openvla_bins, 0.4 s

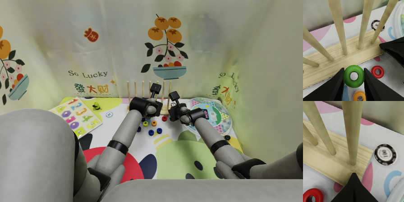R 110 57 846, -35 -1 94, 88 -34 33, 0. L 19 31 773, 28 4 96, 92 29 -28, 27. Base. Camera 667, 1 -70 -71

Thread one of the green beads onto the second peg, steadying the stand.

128 128 128 128 128 128 0 108 95 104 129 123 126 61 128 128 128
